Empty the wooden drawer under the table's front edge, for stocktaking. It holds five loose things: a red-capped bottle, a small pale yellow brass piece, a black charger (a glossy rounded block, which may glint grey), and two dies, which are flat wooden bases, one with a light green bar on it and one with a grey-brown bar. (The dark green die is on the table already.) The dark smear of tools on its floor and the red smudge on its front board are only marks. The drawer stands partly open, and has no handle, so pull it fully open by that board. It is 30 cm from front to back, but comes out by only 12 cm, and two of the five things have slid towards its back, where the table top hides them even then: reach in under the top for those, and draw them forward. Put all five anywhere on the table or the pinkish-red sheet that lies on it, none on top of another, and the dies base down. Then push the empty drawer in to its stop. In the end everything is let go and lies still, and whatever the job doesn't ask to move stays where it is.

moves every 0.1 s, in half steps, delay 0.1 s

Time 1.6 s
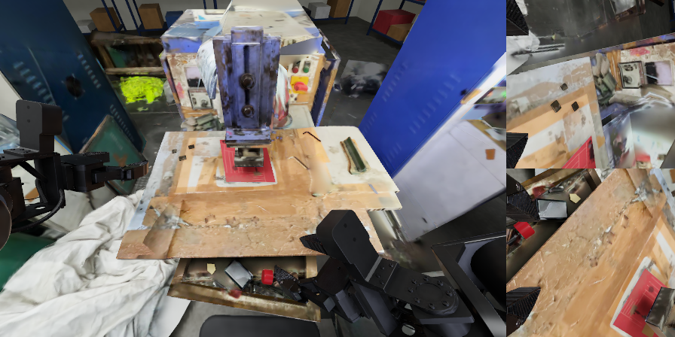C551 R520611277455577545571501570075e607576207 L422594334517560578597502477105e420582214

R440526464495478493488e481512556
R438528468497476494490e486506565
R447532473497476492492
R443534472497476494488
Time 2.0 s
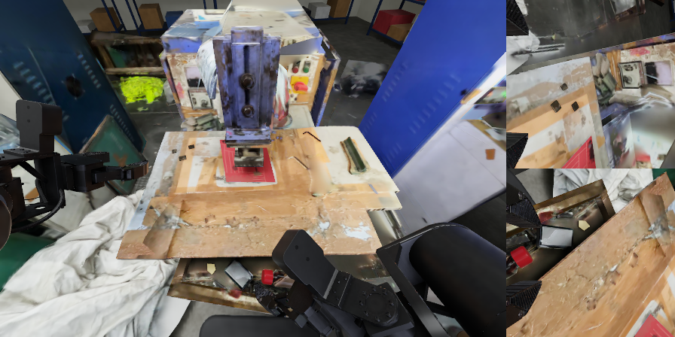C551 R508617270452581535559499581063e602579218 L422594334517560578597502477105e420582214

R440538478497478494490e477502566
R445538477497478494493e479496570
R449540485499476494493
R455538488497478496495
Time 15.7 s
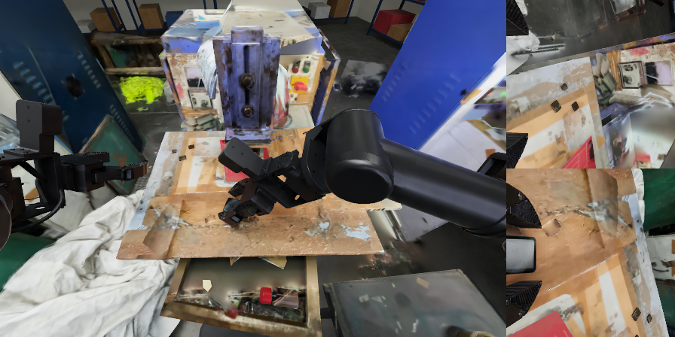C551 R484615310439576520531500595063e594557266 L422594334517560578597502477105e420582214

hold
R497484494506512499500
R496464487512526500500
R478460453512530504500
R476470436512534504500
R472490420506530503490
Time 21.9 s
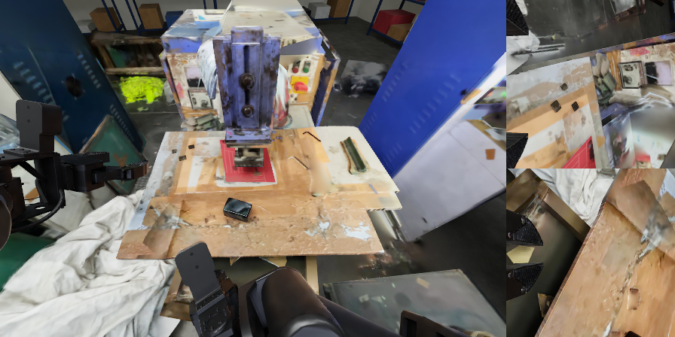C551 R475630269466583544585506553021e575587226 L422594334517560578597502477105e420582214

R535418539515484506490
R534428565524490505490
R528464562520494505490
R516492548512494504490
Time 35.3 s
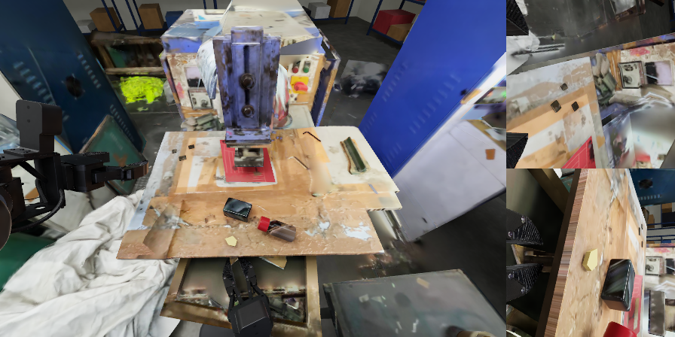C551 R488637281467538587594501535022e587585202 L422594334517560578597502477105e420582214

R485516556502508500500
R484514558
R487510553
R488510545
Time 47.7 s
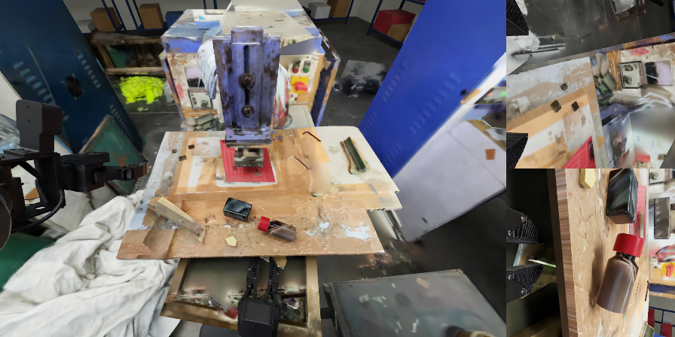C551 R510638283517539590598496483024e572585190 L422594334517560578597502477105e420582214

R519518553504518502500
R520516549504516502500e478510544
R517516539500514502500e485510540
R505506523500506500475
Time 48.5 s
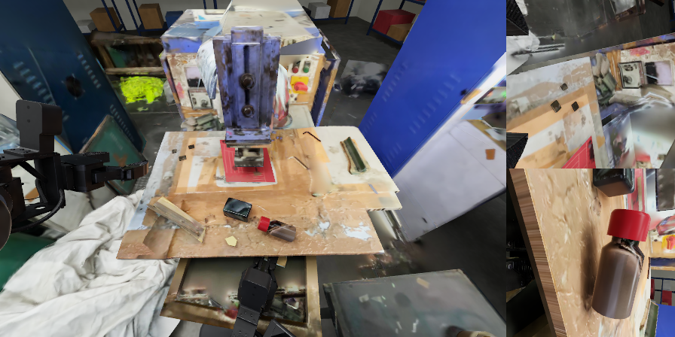C551 R515641294530538587595499468007e564587198 L422594334517560578597502477105e420582214

R500504498500498498494
R501498480500488500494
R501492464498480500494
R501486448496474501494
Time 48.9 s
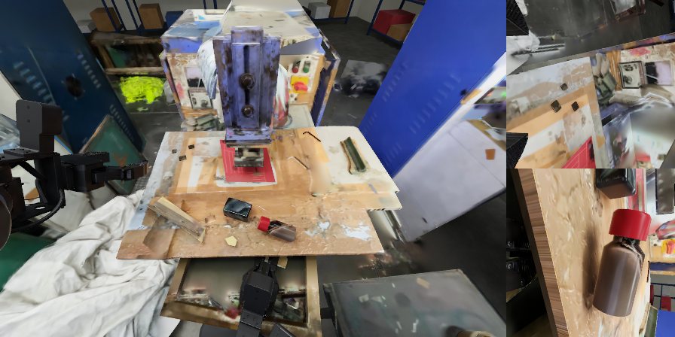C551 R515641292526538589596498473007e568587196 L422594334517560578597502477105e420582214

R497480445496470503494
R500484466500482502494
R500484472498488502494
R498480471496484503494
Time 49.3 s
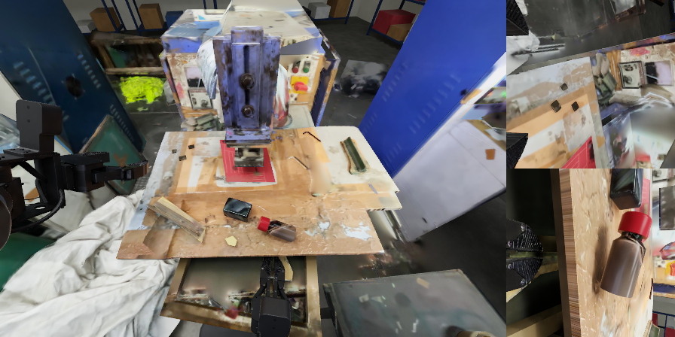C551 R515639283511541591599498488007e581584191 L422594334517560578597502477105e420582214

R500482468494484503494
R501484476496490501494
R498484482498492502494
R500488484498492502494
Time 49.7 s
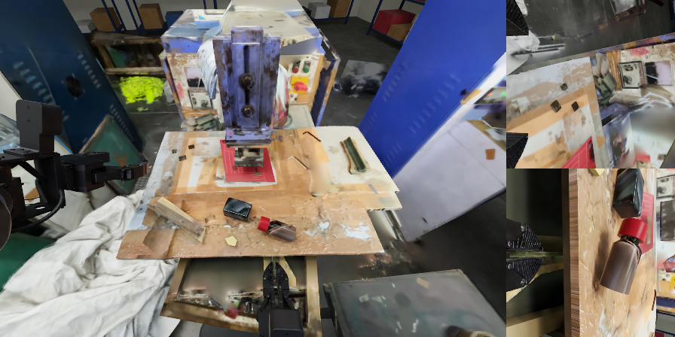C551 R515637277503545589600498498007e589581189 L422594334517560578597502477105e420582214

R502490486498494502494
R502490488498496502494
R500488488498496502494
R500488488498494502494
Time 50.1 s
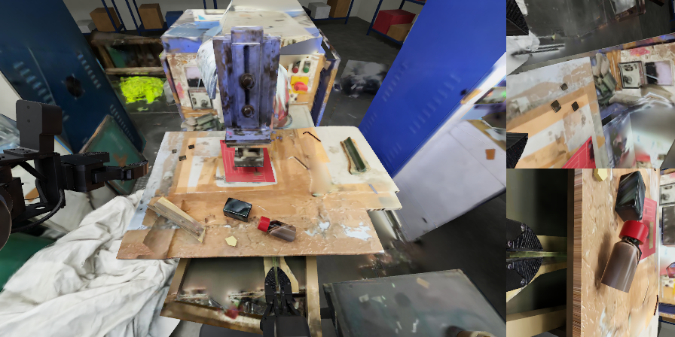C551 R516636274499547588600498502007e593580188 L422594334517560578597502477105e420582214

R499490490
R499492496
R498494500
R498494502
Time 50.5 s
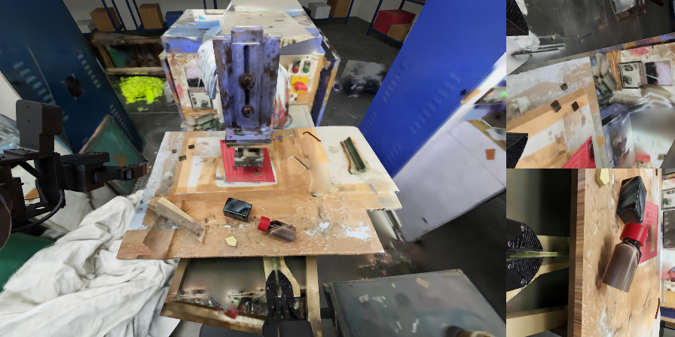C551 R516635273497548588600499504007e595579188 L422594334517560578597502477105e420582214

R500494502
R500494502
R500496500
hold
hold
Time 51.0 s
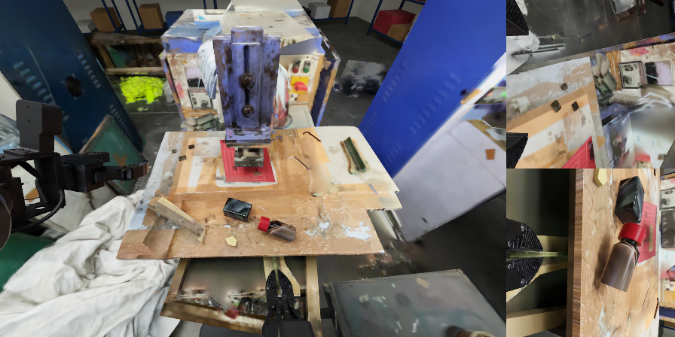C551 R516635273497548588600499504007e596578188 L422594334517560578597502477105e420582214

hold
R509490477494492499494
R518482452488484500494
R528478439488484500494
R532476440490484501494
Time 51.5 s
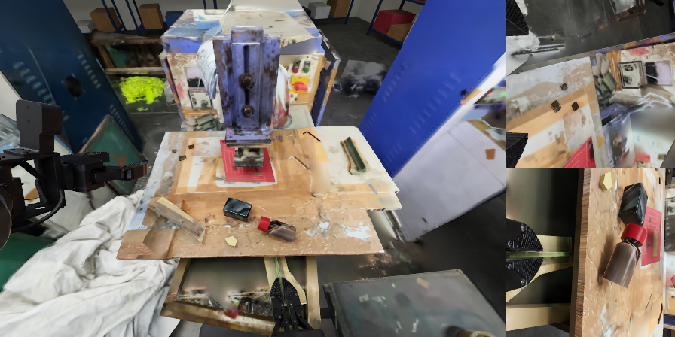C551 R519632267491552585599499511007e603574187 L422594334517560578597502477105e420582214

R531480444490486501494
R537476450496490501494
R540470453499490504494
R545470451500490502494
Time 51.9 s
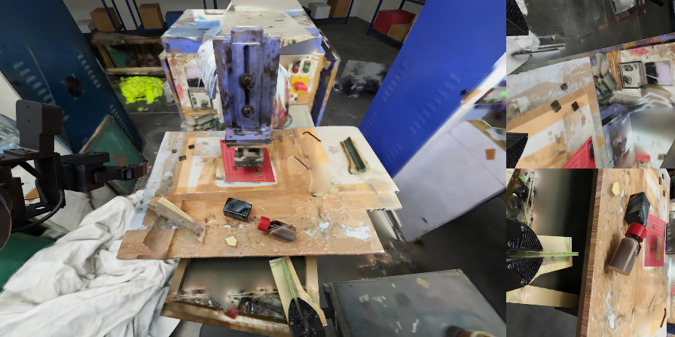C551 R525628257484555582598501519007e615565187 L422594334517560578597502477105e420582214

R528482469e531460494
R534462474510502501494e528458489
R554430475520506503494
R558434503520508503494
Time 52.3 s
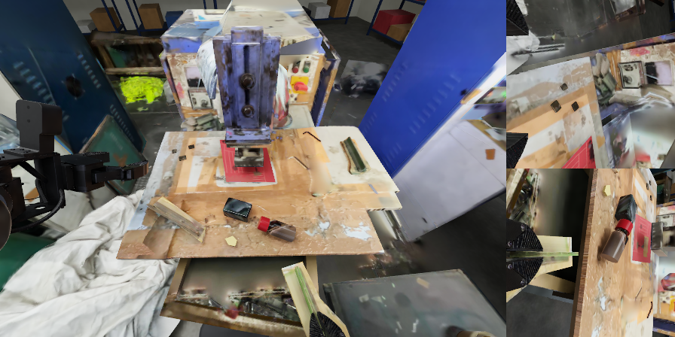C551 R534618250481549585598501522007e624554187 L422594334517560578597502477105e420582214

R553444543520510501494
R539462570516510500494
R527482574508508499494
R523488576506506499494
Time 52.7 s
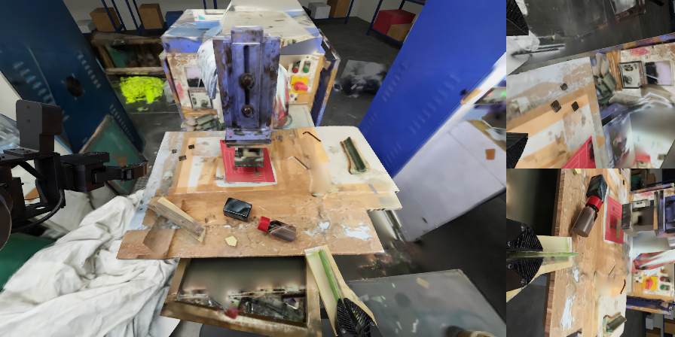C551 R544609258486540591599500515007e629548190 L422594334517560578597502477105e420582214

R514490548506502501494
R514496548504502501494
R518506561500504498494
R522500577504504499494
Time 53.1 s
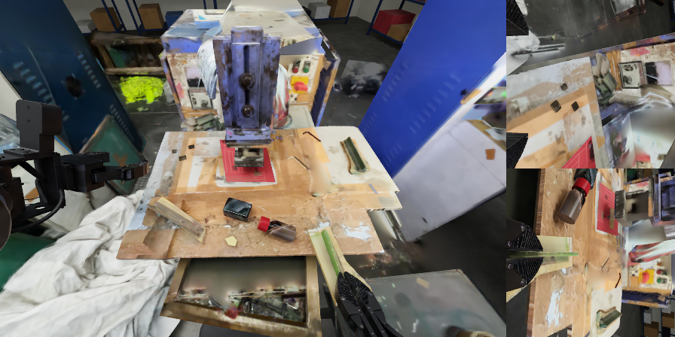C551 R547609269488539591599500513007e630549194 L422594334517560578597502477105e420582214

R512496550
R516502548e498506504
R520512561500504500494e497510508
R529510572502506498494
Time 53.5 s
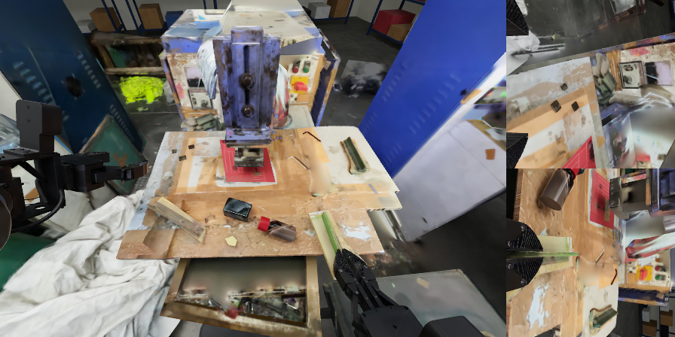C551 R550610280489538592599500511007e630550196 L422594334517560578597502477105e420582214

R516502548
R515504542502504498494
R512512544
R514508546
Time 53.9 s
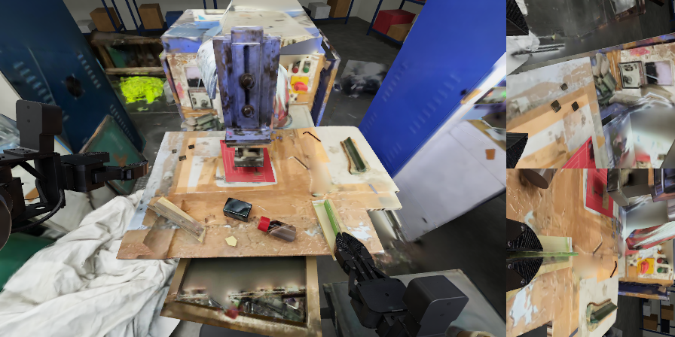C551 R553612288492538592600500509007e630552199 L422594334517560578597502477105e420582214

R513504538
R512504530
R509504525500502500494
R507504521
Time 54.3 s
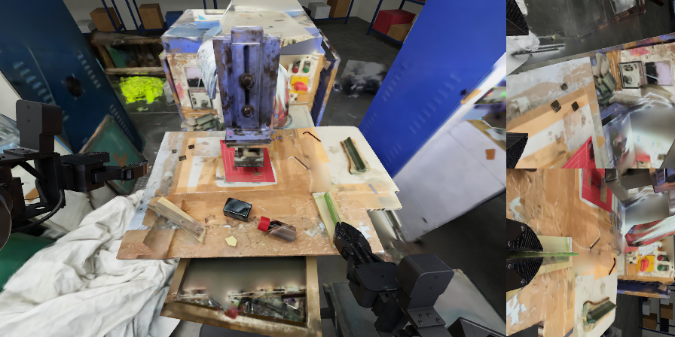C551 R555613295492538592600500509007e629553201 L422594334517560578597502477105e420582214

R506502519
R508502519
R508502519502502500494
R508502519e492510497
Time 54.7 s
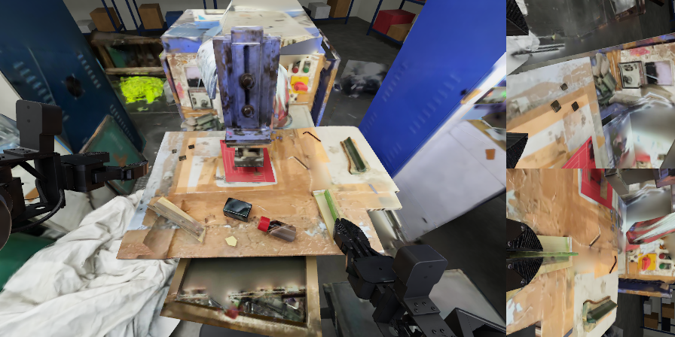C551 R556614298492538592600500508007e629554202 L422594334517560578597502477105e420582214

R504502513
R503502506500502500519
R502500502500502500519
R502500502500502500516
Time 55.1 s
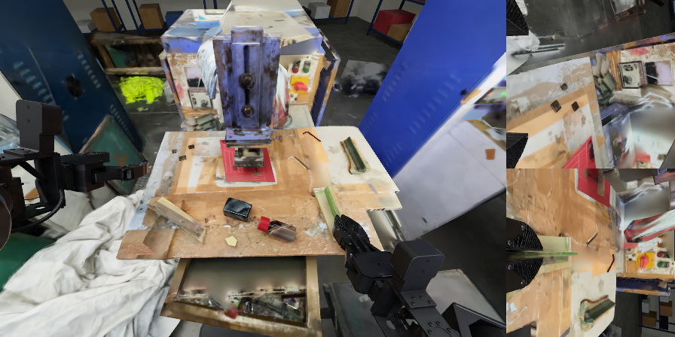C551 R556614300493537592600500507013e628555201 L422594334517560578597502477105e420582214

R502504500498502500507
R502504500
hold
hold
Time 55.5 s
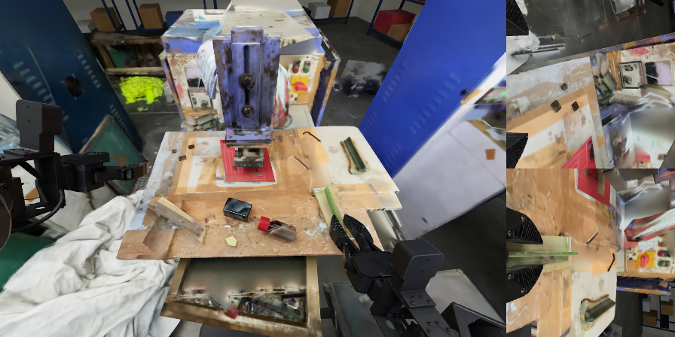C551 R557614300494538592600500507024e628555201 L422594334517560578597502477105e420582214

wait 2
R501492474500494498500
R501484448501490496500
R493492431498486498500
R481498425498484498500
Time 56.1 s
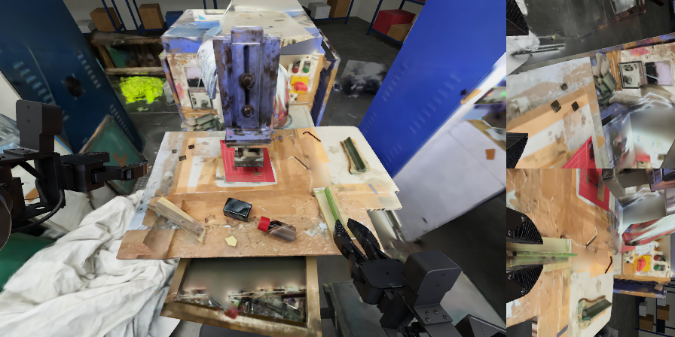C551 R557612295490537593599499511024e631550201 L422594334517560578597502477105e420582214

R485504444498488498500
R474514448498490500500
R463518447500486500500
R458528438498484502500
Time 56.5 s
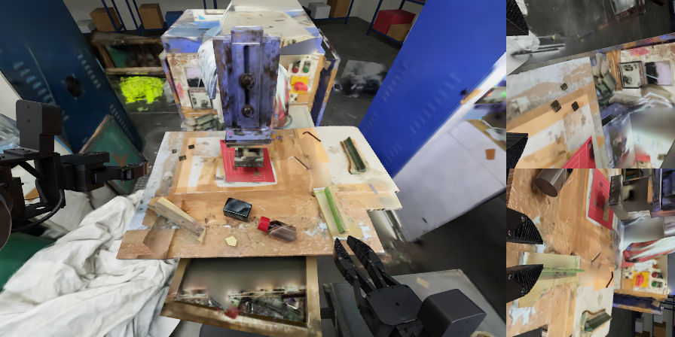C551 R552612284482536592598498521024e632547199 L422594334517560578597502477105e420582214

R473520456498490502500
R471522456498492500496
R462524449500486500500
R457532440496484501500
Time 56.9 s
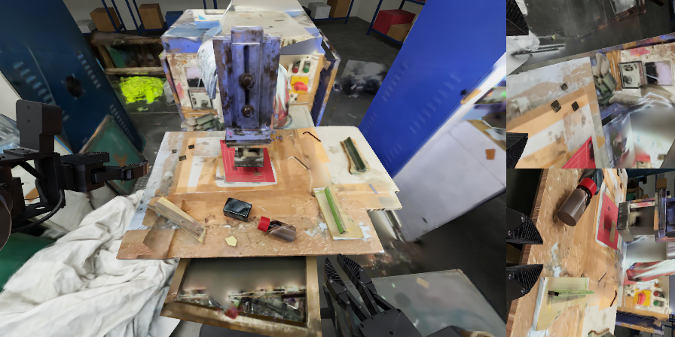C551 R544615274474535590596498529023e630549195 L422594334517560578597502477105e420582214

R473522458498490500500
R471522458498492500492e485512474
R462528449498488502492
R459534440498486502494
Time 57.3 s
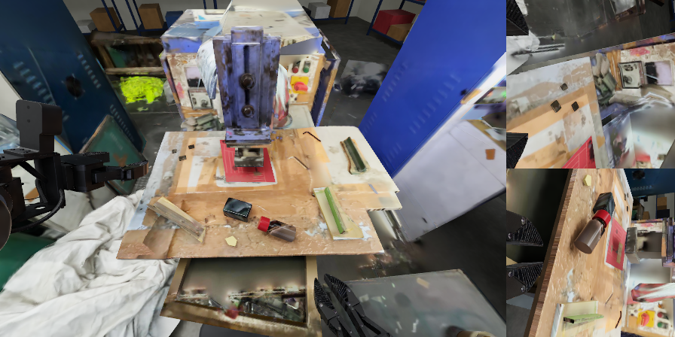C551 R537619265466535587593498537018e628551192 L422594334517560578597502477105e420582214

R475524460498490500500
R473524460498490500494
R462526451500486500494
R457532442498486502500
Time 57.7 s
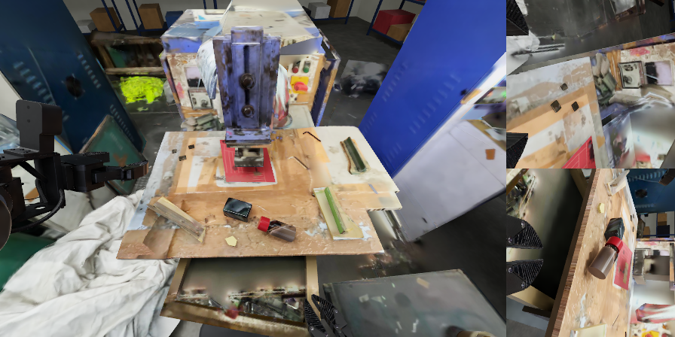C551 R530624257458535584589499545011e625554188 L422594334517560578597502477105e420582214

R473522460498490502500
R473524460500490500492
R464530453500486500492
R459536444498486502500
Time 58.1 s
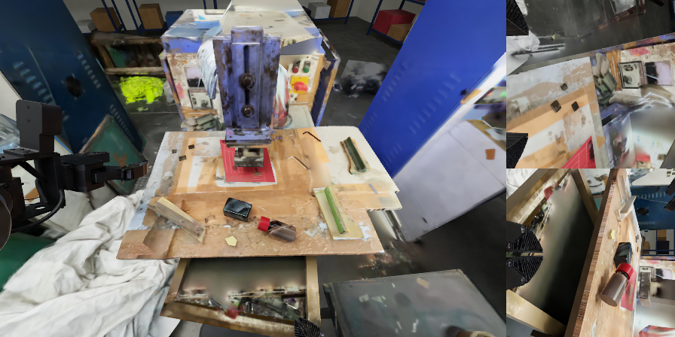C551 R523629248451535580585499553002e621557186 L422594334517560578597502477105e420582214

R474522464500490502500
R474534470500490500500
R465548471500486500500
R462552469500486500500
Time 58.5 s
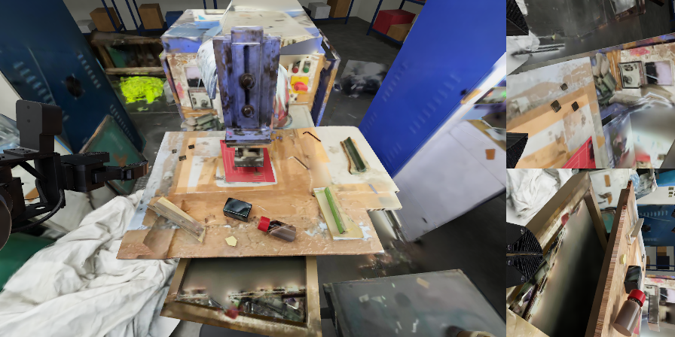C551 R517636240444535575580500560000e617561184 L422594334517560578597502477105e420582214

R468556484502488500500
R469562494500486500500
R486538514500492500500
R500512528e494506503
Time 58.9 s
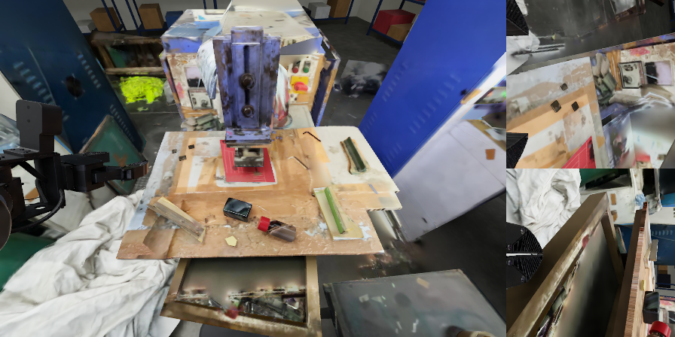C551 R510646237438534570575500566000e610568185 L422594334517560578597502477105e420582214

R505500539e501502504
R508502545
R512498562
R514498576
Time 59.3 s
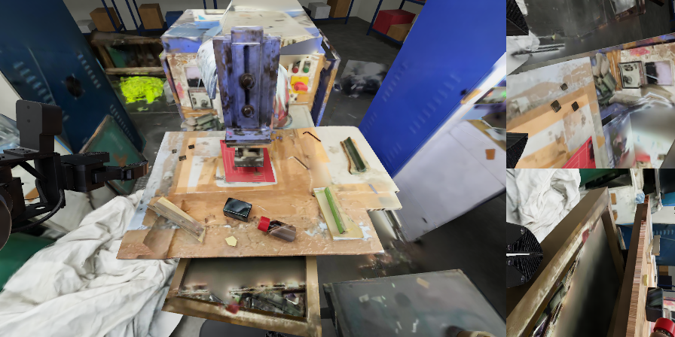C551 R510648245436535569574501567000e610569187 L422594334517560578597502477105e420582214

R512496560
R513496558
R511500556
R512498560
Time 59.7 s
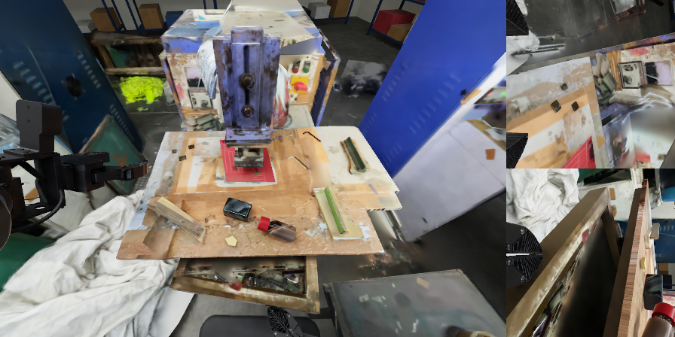C551 R512648256437534569574501567000e611570191 L422594334517560578597502477105e420582214

R513498552
R511498540
R508498533
R508498529
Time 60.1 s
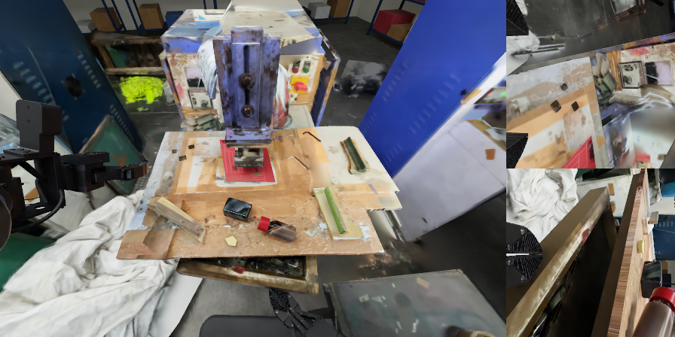C551 R513648265437534569574501567000e611571194 L422594334517560578597502477105e420582214

R507498525
R506498515
R506498515
R506498517
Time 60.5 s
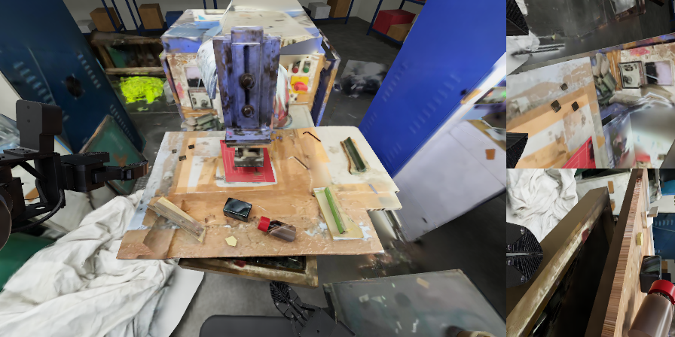C551 R514648268437534570574501567000e611571196 L422594334517560578597502477105e420582214

R506498519
R506498519
R504498515
R505498511
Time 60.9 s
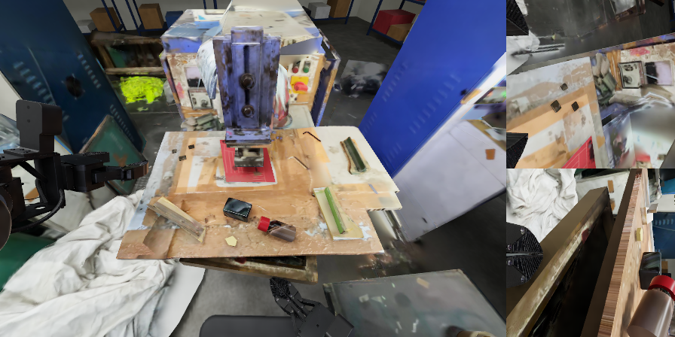C551 R514648271437534569574501567000e611571196 L422594334517560578597502477105e420582214

R505498509
R505498509
R505498509
R505498509
R505498509
R505498509
R505498509
R507492491502500498514
R508488473502500498508
R508486457500500500521
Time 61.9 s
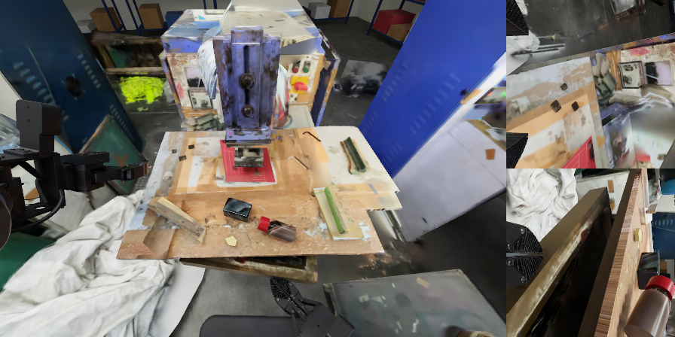C551 R515646270437534570574500567004e612571196 L422594334517560578597502477105e420582214

R504490452498500500516
R503492458498500500512
R502494466498500500505
R503498478
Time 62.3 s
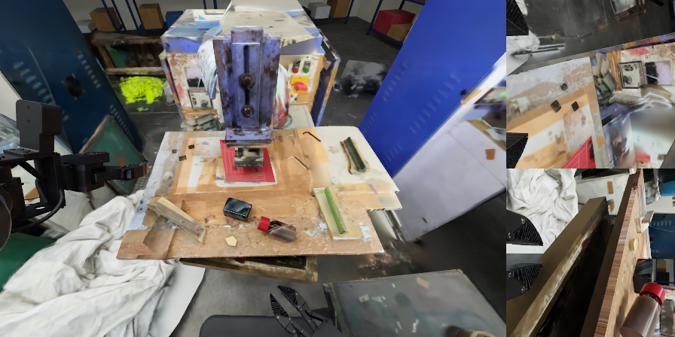C551 R515644263438534570575499566021e614568193 L422594334517560578597502477105e420582214

R502498482498498500513
R502496482500498500513
R503498480500500500509
R503498480
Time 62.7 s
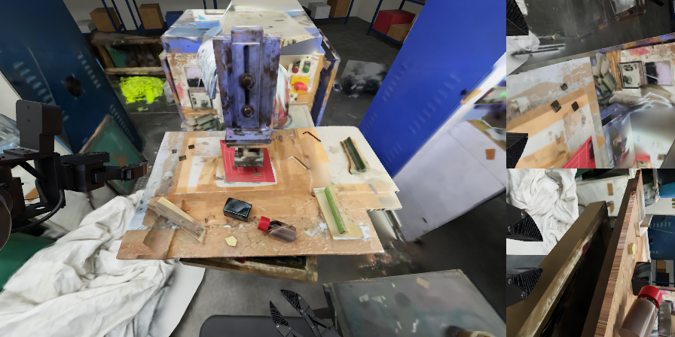C551 R516643260437534570575500567032e615567192 L422594334517560578597502477105e420582214

R503498478
R503498480
R502500484
R501500490
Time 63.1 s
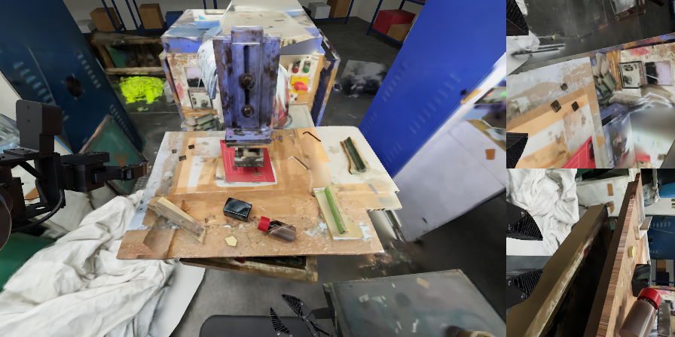C551 R516642258438534571575500566033e616566191 L422594334517560578597502477105e420582214

R501500494
R501500494
R501502494
R501502494
R501502496
hold
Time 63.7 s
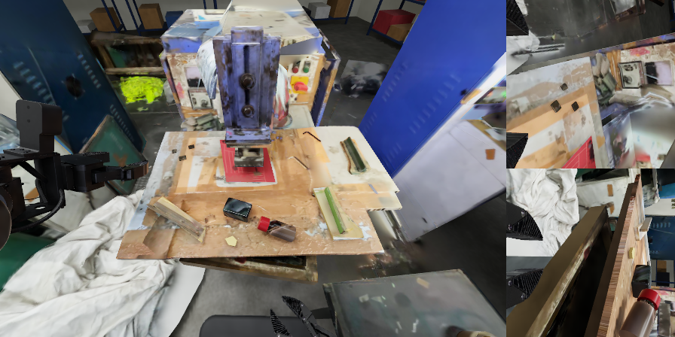C551 R516642257438534570575500566033e616566191 L422594334517560578597502477105e420582214

hold
hold
hold
hold
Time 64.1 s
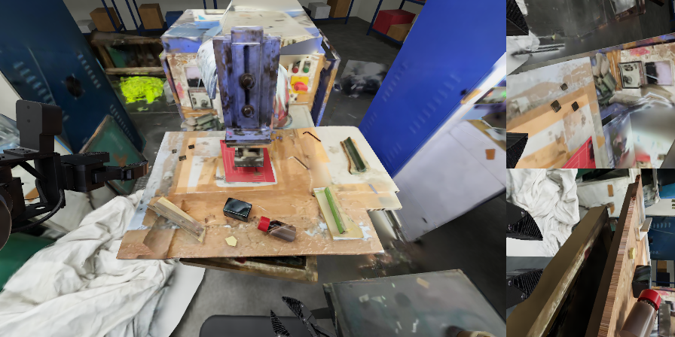C551 R516642257438534570575500567033e616566191 L422594334517560578597502477105e420582214

hold
hold
hold
hold
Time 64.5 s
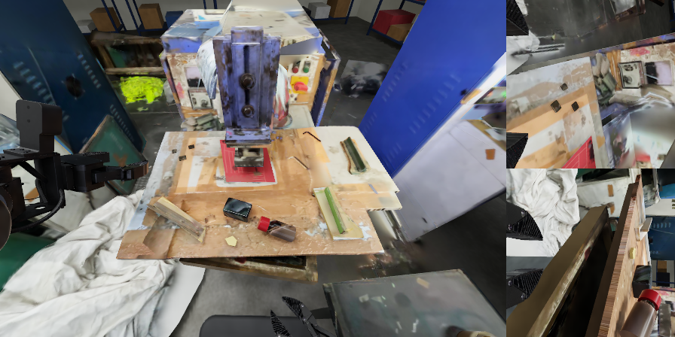C551 R516642257438534570575500567033e616566191 L422594334517560578597502477105e420582214

hold
hold
hold
hold
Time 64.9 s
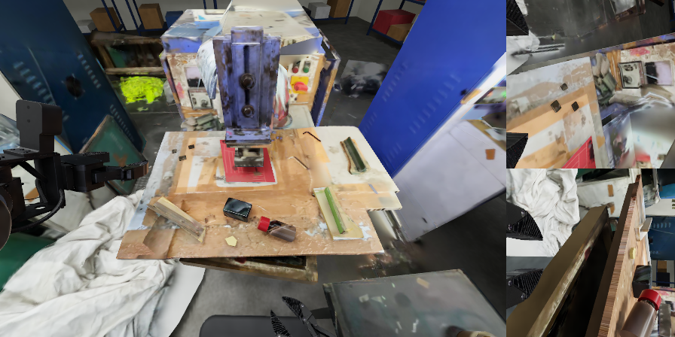C551 R516642257438534570575500567033e616566191 L422594334517560578597502477105e420582214

done
